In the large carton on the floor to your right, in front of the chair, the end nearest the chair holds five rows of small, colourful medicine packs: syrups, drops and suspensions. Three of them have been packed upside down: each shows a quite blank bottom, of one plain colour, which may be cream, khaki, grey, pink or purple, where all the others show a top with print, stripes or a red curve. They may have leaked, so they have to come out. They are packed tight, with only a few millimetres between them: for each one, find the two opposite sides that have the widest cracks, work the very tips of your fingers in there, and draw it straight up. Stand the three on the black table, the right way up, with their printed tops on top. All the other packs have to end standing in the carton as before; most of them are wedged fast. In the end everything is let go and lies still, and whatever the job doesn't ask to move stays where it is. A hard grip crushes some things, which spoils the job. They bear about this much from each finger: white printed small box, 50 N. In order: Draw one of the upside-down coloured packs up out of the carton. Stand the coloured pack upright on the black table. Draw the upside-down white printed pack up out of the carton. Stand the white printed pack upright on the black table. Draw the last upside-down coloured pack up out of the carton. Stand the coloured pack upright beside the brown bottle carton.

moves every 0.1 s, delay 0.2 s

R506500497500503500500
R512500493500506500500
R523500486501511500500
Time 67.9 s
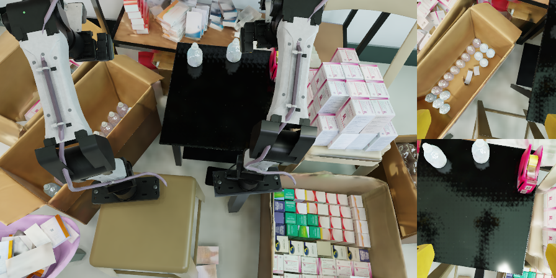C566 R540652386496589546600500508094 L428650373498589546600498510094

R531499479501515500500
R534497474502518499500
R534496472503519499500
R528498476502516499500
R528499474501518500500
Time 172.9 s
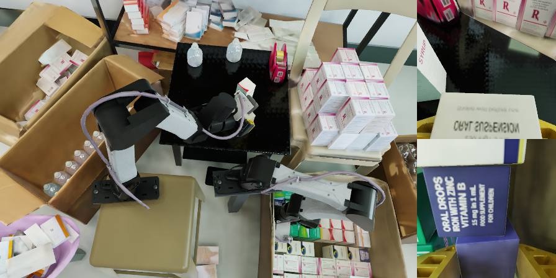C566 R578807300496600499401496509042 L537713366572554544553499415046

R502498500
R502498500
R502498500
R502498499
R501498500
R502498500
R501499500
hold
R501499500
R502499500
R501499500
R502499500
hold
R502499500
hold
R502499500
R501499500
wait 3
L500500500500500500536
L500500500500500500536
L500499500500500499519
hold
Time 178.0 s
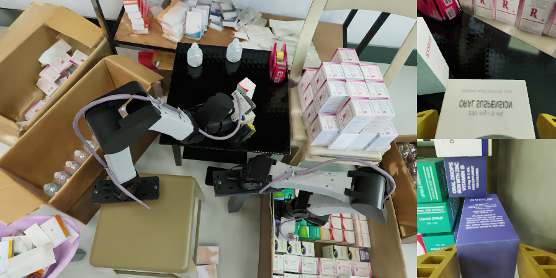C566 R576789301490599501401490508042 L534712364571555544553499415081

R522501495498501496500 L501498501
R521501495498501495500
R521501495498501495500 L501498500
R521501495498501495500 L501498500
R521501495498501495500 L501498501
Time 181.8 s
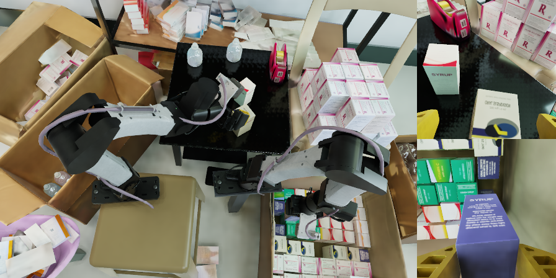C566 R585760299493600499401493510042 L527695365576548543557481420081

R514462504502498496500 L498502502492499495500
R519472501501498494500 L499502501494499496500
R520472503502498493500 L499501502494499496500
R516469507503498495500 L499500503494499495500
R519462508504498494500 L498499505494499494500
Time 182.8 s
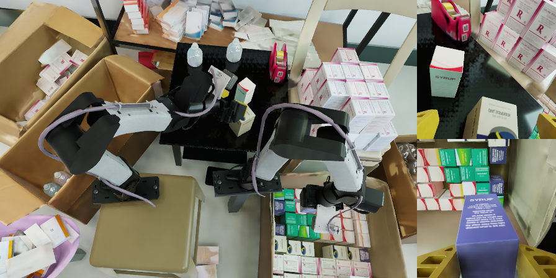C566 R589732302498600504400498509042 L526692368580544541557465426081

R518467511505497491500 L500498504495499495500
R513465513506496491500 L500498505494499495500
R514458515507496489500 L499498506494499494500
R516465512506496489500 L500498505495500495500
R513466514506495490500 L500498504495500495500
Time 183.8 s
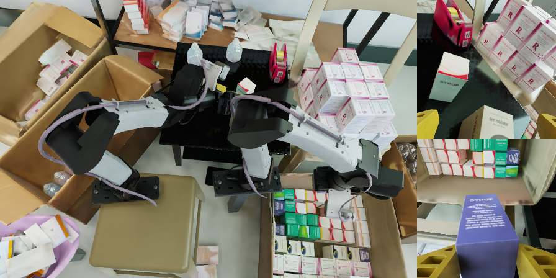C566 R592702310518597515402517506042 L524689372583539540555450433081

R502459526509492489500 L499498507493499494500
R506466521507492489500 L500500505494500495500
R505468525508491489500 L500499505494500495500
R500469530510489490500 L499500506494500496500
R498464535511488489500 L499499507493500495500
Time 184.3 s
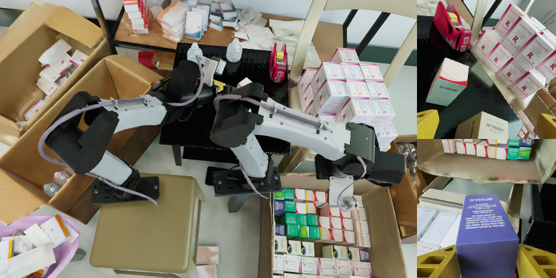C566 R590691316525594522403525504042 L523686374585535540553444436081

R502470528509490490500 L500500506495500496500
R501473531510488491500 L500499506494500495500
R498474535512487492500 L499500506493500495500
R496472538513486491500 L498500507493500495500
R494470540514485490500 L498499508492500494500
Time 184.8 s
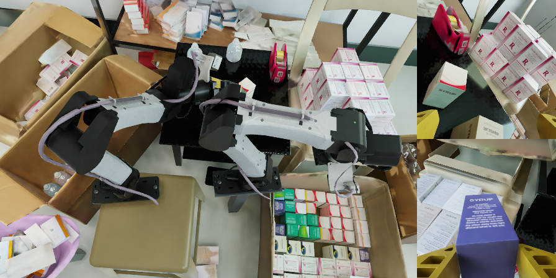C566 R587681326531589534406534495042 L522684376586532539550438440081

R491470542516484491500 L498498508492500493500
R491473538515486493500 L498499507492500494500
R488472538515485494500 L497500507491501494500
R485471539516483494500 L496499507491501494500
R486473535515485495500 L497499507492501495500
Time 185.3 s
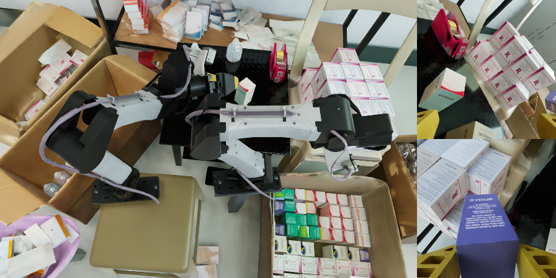C566 R582673339532580551412545484042 L520681379588527539546430445081

R483473535515484495500 L497498506492501494500
R480471536516482495500 L496497507492501493500
R484474531515484495500 L497500506492501494500
R484473533516483494500 L496500507491501494500
R482472537517480493500 L494498507490501493500
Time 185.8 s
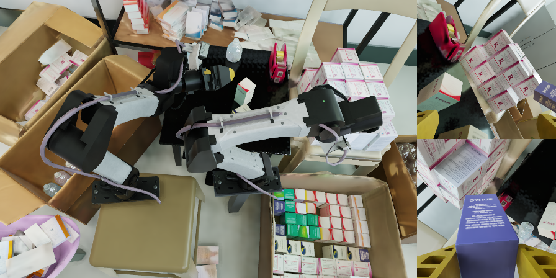C566 R574666350525570567419552475042 L517678381589523538541423451081

R480476540517478493500 L491496509490501492500
R481482540517477494500 L491495509489502491500
R483492539515477496500 L491495508489502491500
R485500539513477497500 L491496507488503492500
R485503538513477496500 L490496506488503492500
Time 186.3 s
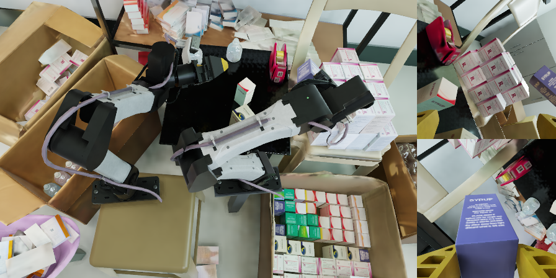C566 R568656363517552583437571468042 L513674385591517538533415459081

R484505537512477496500 L489495507488503492500
R480508535511476497500 L488496506488503491500
R477509534511476496500 L487496506487504491500
R473509531511476496500 L486497505487504492500
R469509529511476496500 L486497504486504492500
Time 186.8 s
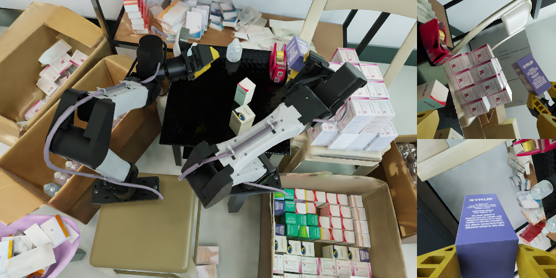C566 R563655378499536593459585467042 L507670388593510536523408468081

R464510525511475497500 L485496504487505492500
R461511522510475497500 L484496504487505492500
R458512518510475497500 L483497503487505493500
R456512515510475497500 L483498502486505493500
R453512509509476497500 L482497502486506493500
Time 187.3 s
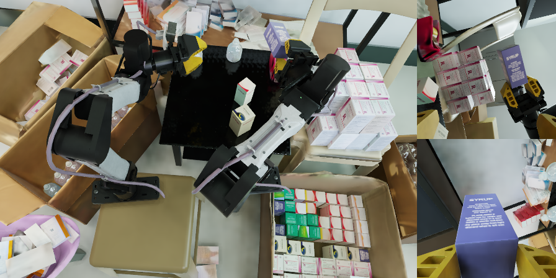C566 R552656389475520595479594474042 L499665390594505534512403479081

R452512506509476498500 L482497502486506493500
R454513502508477498500 L486498502486506494500
R459514499506479499500 L492500502486506494500
R471513498503485500500 L497502502488505496500
R476511497503487500500 L504505504490504497500
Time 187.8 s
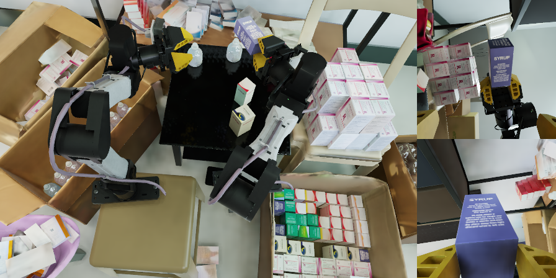C566 R535658392450507586493599488042 L492661391595500530503400491081

R478510497503488499500 L508506505492503498500
R478511497502488499500 L511507507494502499500
R484510498500491500500 L509506506495501499500
R486510498500492500500 L507506504497501500500
R487509499500493500500 L504507504
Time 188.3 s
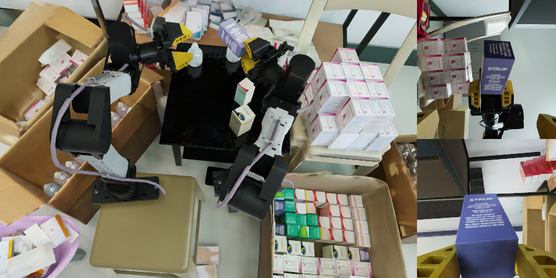C566 R526659391439502579497600494042 L492660392596499527499400499081

R486510498500492500500 L504507505
R486509498501493500500 L504507504
R486510498501493500500 L504508504
R487510498500493500500 L504508504
R490510499499494500500 L504508504
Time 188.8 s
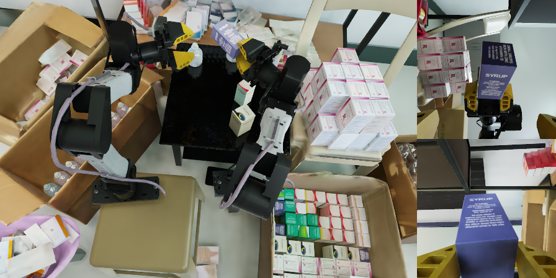C566 R522659390434500575498600499042 L493660392596499527499400499081

R493509500498495500500 L504508504
R494509500498496500500 L504508504
R495508500498496500500 L504508504
R495508500499496500500 L502507504
R496508500499497500500 L501504503
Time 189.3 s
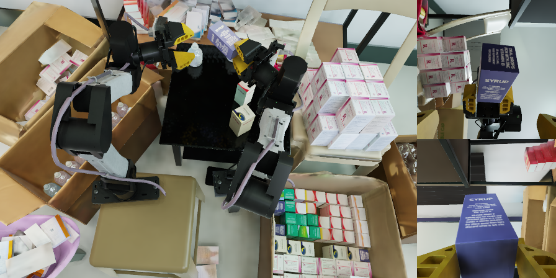C566 R521659390432500574498600499042 L493660392597499526499400500081

R496508500499497500500 L500501502
R496508500498497500500
R496508500498497500500
R496507500499497500500
R496506500499497500500
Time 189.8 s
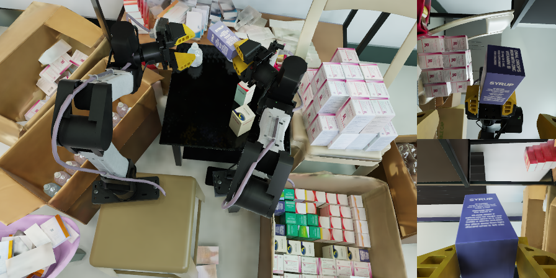C566 R520660390432500573498600499042 L494662393597500526499400501081

R496507500499497500500
R496507500499497500500
R496507500499497500500
R496507500499497500500
R496507500499497500500
R496506500499497500500
R497504499
R498502499
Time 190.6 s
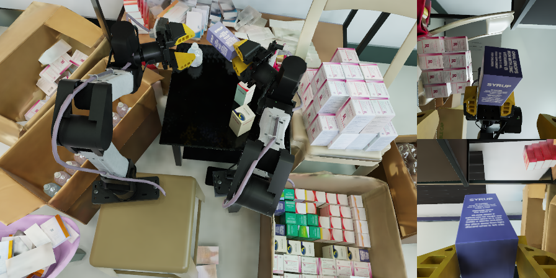C566 R520661390431500573498600498042 L494662393596500526499400501081

hold
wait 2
L506499501502500501500
L512497503504501503500
L521495505506501504500
L525494507510501505500
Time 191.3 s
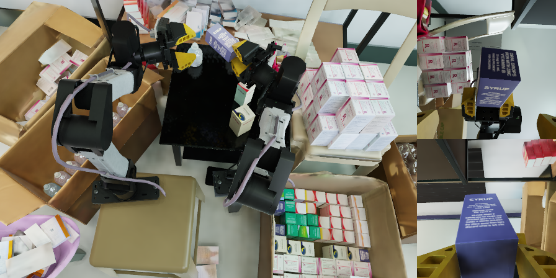C566 R519661390430500571498600498042 L495662393597500526500400502081

L525495508510500504500
L522497508509499504500
L514499507506498502500
L512499506504498502500
L511500506502498501500
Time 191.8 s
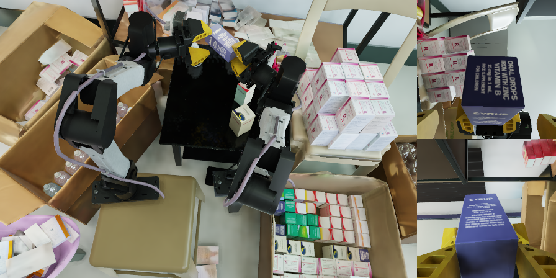C566 R519661390430500571498600498042 L505660395597504523505400494081

L511499505
L509500505
L505500504
L505499503
L506499503
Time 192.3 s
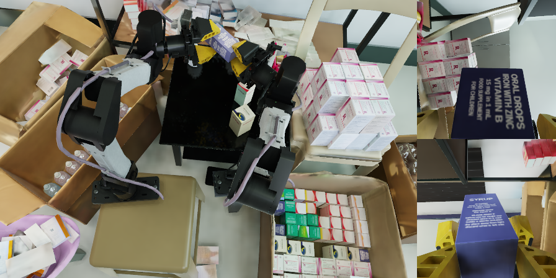C566 R519662390430500571498600498042 L510661397597505524507401492081

L508499503
L508499503502500500500
L505498502
L502498502
L500498501
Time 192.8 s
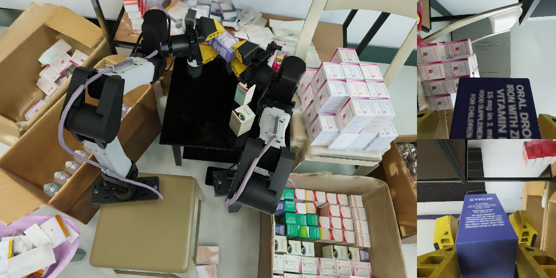C566 R519662390430500571498600498042 L513661398597505524507401492081

hold
hold
hold
hold
hold
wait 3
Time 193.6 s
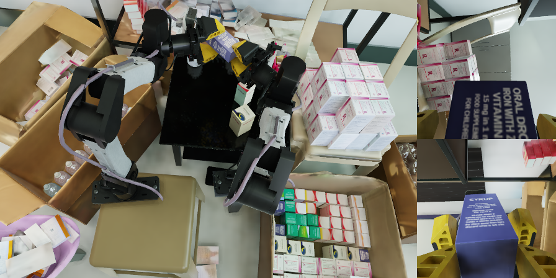C566 R519662390430500571498600498042 L513661398597505524507401491081

L500499500500500500495
L500498500500500500495
L500497500500500500492
L500497500500500500492
L500498500499500500492
L500498499499500500492
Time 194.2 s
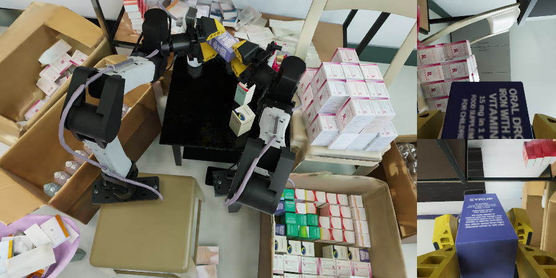C566 R519662390430500571498600498042 L513660398597504524507401490071

L500499499499500500492
L500499499499500500492
L500499499499500500492
L500499499499500500492
L500499499499500500492
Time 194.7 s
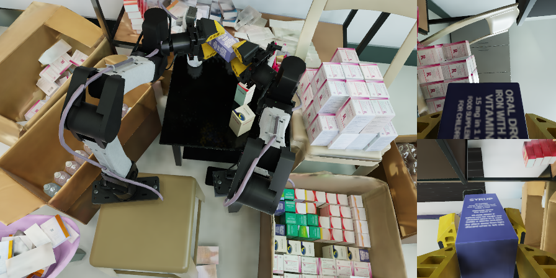C566 R519662390430500571498600498042 L513660398597504524507401490058

L500499499499500500492
L500499499499500500492
L500498499499500500492
L500498499500500500492
L500497499500500500492
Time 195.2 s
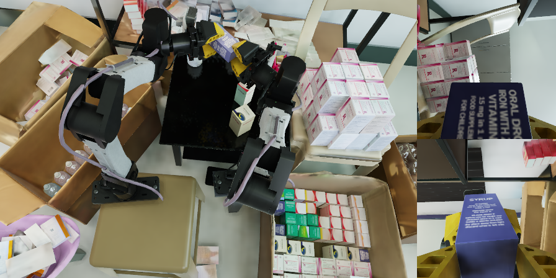C566 R519662390430500571498600498042 L513660398597505524507401491043

L500497499501500499492
L500497499501500499493
L500497499500500499494
L500498499500500500495
L500498499500500500495
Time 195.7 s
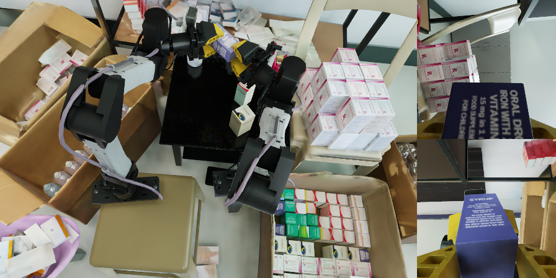C566 R519661390430500571498600498042 L513660398597505524507401491037

L500498499501500500506
L500498499
L500498499
L500498499
L500498499
L500498499
L500498499
L500498499
L500498499
L500498499
L500498499
L500498499
R500500500500500500522 L500498499
R500500500500500500522 L500498499
R500499500500500500513 L499498499
L499498499
L499498499
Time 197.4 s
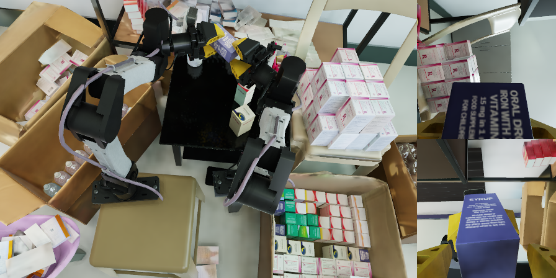C566 R519661390430500571498600498063 L513660398597505525508401491037

L499498499
R507499495500501500500 L499498499
R513499490 L499498499
R523498485499503501500
R528499483497504502500
R530499486494507504500 L500502500501499501500
R530498490494509505500 L502504499503498503500
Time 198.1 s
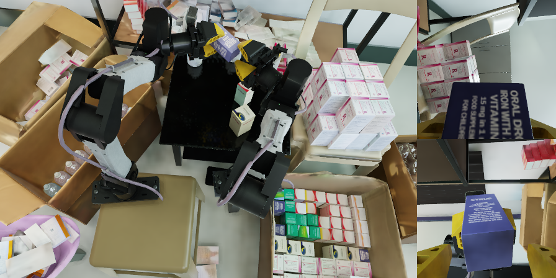C566 R524661388432501573497600497063 L513659398597505525508401490037

R529494495495511504500 L505506498508496506500
R528491499494512504500 L507508497512495509500
R528487502495513503500 L507512496517493512500
R529483503497514501500 L507516496520492515500
R530485503496515500500 L505520496521491517500
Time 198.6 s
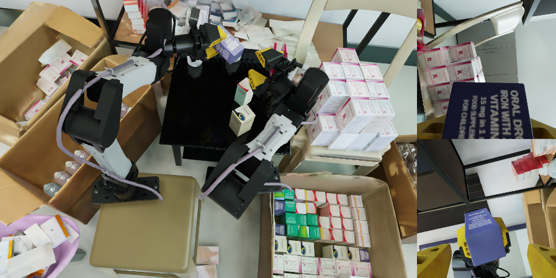C566 R535664384442506581485597482063 L515660397596509528514402485037

R531487502495516501500 L503523496522491519500
R532488501495517499500 L500525496521492521500
R531488500495518498500 L498525496521493522500
R530488499495517498500 L496524496521494522500
R530488498495517498500 L495524495521495523500
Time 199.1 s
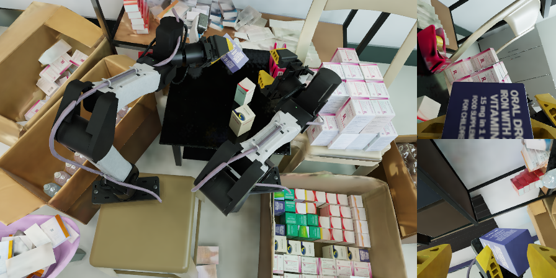C566 R544664384455513588472592472063 L518665393590522539536414465037

R526489498497514497500 L494525494520496524500
R522490498498512496500 L493526494519497524500
R517489499500508495500 L491526494519498524500
R513489500501506494500 L489526493518498525500
R511488501502504494500 L488527492517499526500
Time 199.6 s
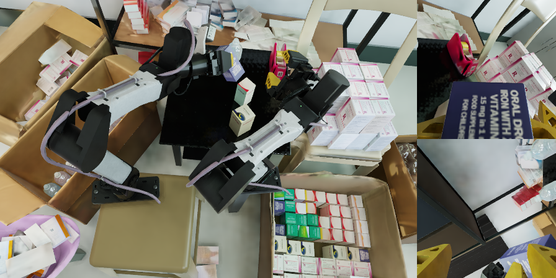C566 R551664383468520593463587468063 L518671388581535548558437448037

R509489501502504495500 L487526492517500526500
R509489501502503495500 L486527493517500526500
R509490501502503495500 L485529492516501526500
R509489501502503495500 L486533493514501524500
R509489501502503495500 L486536494512501522500
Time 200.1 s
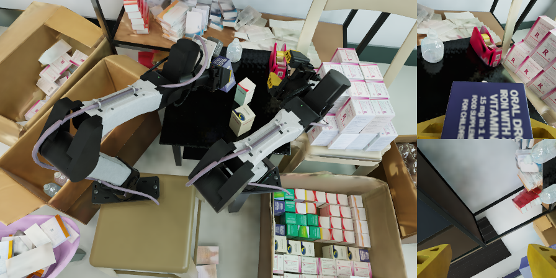C566 R552664383469521593463587468063 L515679383568547556572473436037

R509490501502503495500 L488542496509501519500
R509490501502503495500 L489545497507500515500
R509490501502503496500 L492549498504500511500
R509490501502503496500 L493555498500500510500
R509490501502503496500 L494548497498500509500
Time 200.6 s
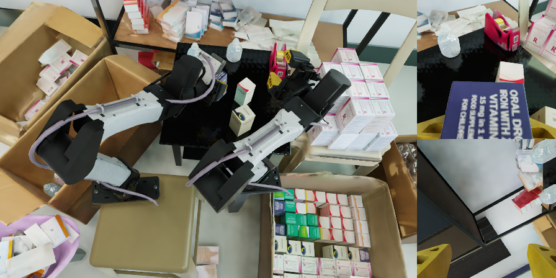C566 R552663383470521593464588468063 L512688381561550562573494432037

R509490501502503496500 L494543497497500507500
R509490501502503496500 L496536497498500504500
R507492501501503496500 L496534497497499504500
R504496501501502497500 L495535495496499505500
R503498500 L495532496497499504500
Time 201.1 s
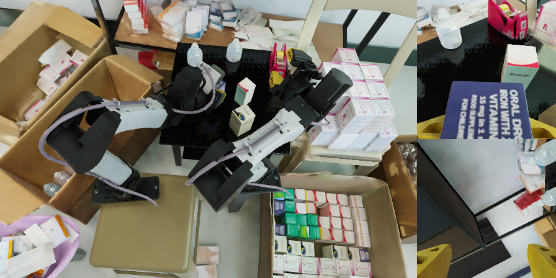C566 R553662383471520594465589470063 L512698382559551563573499432037

L496531496497500504500
L495530496496500505500
L495528496496500504500
L495526496497500504500
L495528496496500504500
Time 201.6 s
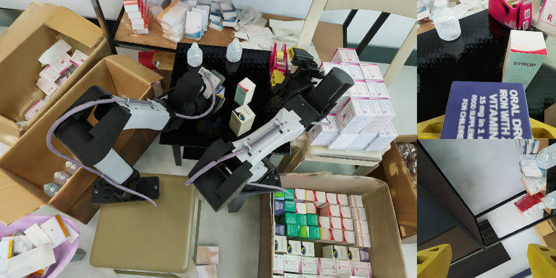C566 R554661383473520594465589471063 L511704382558551563573499432037

L494529495496500504500
L494526495496500504500
L494522495496500504500
L495520496497500503500
L495519496497499503500
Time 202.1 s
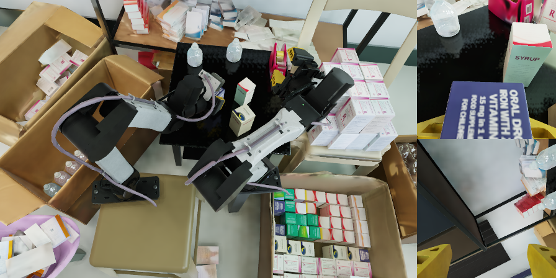C566 R554661383473520594466589471063 L511707382558552563573499432037

L495520495496499504500
L494520495496500504500
L495519495496500504500
L495519495496500504500
L495519495496500504500
L495519495496500504500
L495519495496500503500
L495517496497500503500
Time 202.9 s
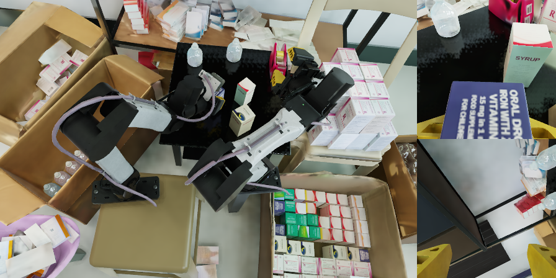C566 R554661383473520594466589471063 L511707382558551563573500432037

L497511497
L498505499
L498504499
L498504499
L498504499
L498504499
L499504499
L499503500
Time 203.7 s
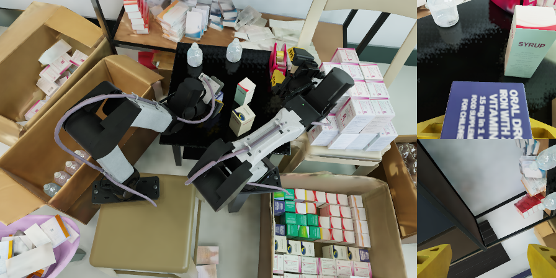C566 R554661383473520594466589471063 L510711381557555561573500432037

L499503500
L499502500
L499502500
L499502500
L499502500
L499502500
L499504500
L499505500
L499507500
L500507500
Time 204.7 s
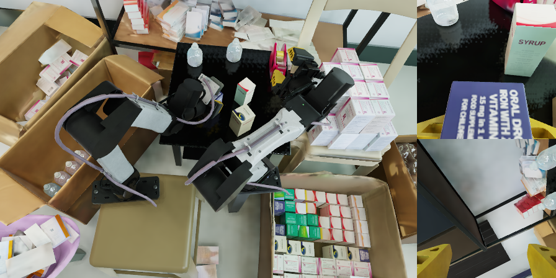C566 R554661383473520594466589471063 L510711380557555561573500432037

L500508500
L499508500
L499508500
L499508500
L499509499
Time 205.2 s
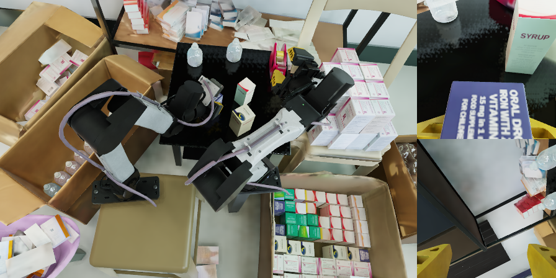C566 R554661383473520594466589471063 L510713380557554562573500432037

L498511498
L497514498
L497515497497499502500
L500500500500500500500
L500500500
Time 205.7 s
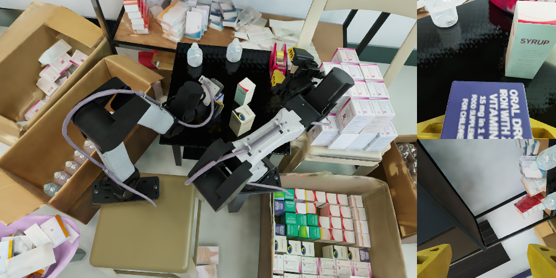C566 R554661383473520594466589471063 L511713381558552563573500432037

hold
hold
L500501500500500500536
L500500500500500500536
L500501500500500500519
hold
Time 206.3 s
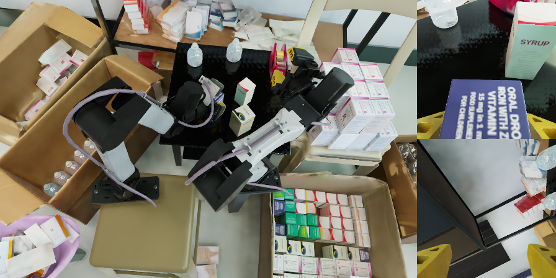C566 R554661383473520594466589471063 L511713382558551563573500432072

hold
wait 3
L496496495
L492491492
L489483488
L489473488
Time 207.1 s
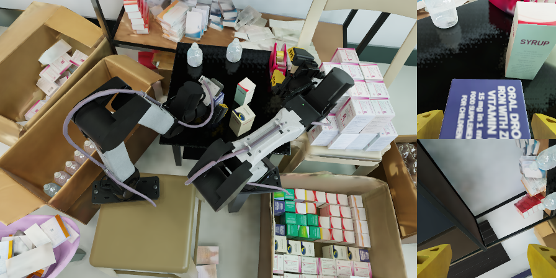C566 R554661383473520594466589471063 L511714381558552563573500432072

L489470487
L488472487
L488473487
L489473488
L488469487
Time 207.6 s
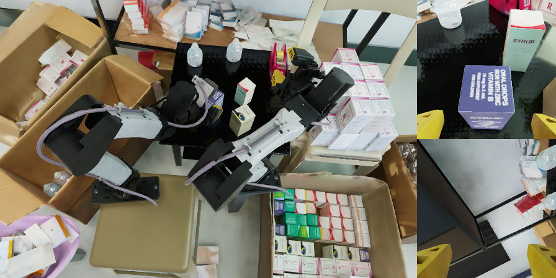C566 R554661383473520594466589471063 L506705375558553562573500432072

L487465486
L490464489502500498500
L494464494504500497500
L500470500504500496500
L502477503504500496500
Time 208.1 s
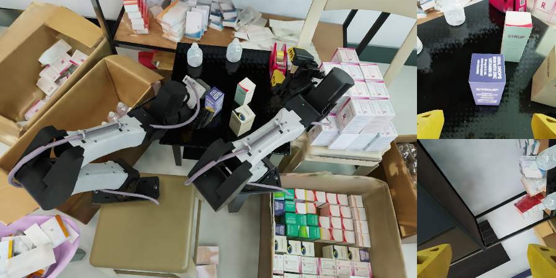C566 R554661383473520594466589471063 L500697368557555561573500432072

L503483504503500497500
L503485503502500498500
L503485503502500498500
L503485503503500497500
L503484504503500497500
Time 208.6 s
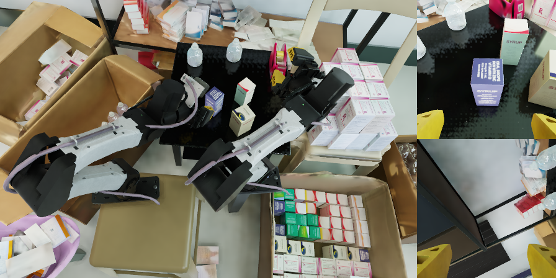C566 R554661383473520594466589471063 L499695368557554562573500432072

L503485503503500497500
L503485503503500497500
L503485503503500497500
L503485503503500497500
L503485503503500497500
L503485503502500498500
L502489503
L501495501
hold
